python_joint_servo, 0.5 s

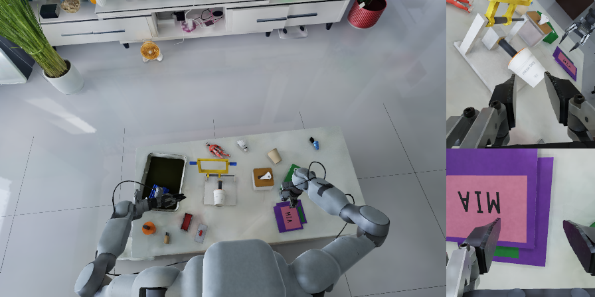R joints -11 30 -56 83 -4 -19 -64, 352 -361 57, -15 -1 -99, 98 9 -15, 63. L joints 56 -34 1 -71 -59 17 65, 400 230 172, 24 -90 -37, -61 -44 66, 27. Camera 69 29 1474, 42 -2 -91, -7 -100 -1
right.servo_j([-0.199, 0.524, -0.979, 1.452, -0.063, -0.328, -1.120])
right.gripper.move(0.063)
left.servo_j([0.974, -0.598, 0.023, -1.246, -1.026, 0.305, 1.131])
left.gripper.move(0.027)

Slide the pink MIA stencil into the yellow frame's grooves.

right.servo_j([-0.240, 0.570, -0.991, 1.386, -0.064, -0.323, -1.068])
right.gripper.move(0.062)
